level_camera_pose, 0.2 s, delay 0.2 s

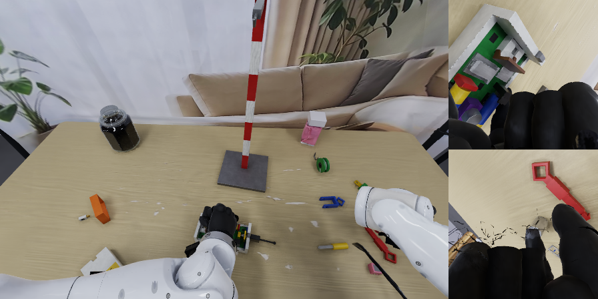R 435 535 204, 0 100 1, -95 1 -30, 28, tips 9 -130 203, 18 -158 194, -4 -128 129, 4 -129 100, 23 -132 101. L -36 592 231, -27 96 9, 22 -3 98, 67, tips -40 112 201, -22 199 197, -21 139 96, -6 135 87, 10 128 81. Camera 621, -1 74 68, 100 1 0
R609634301500600501405501470028t500500500i500500500m500500500r500500500l500500500 L491648308473596509522497598067t500500500i500500500m500500500r500500500l500500500

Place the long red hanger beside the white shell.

R609643299500600500405500470032 L491648308473596508522498598024i500501500
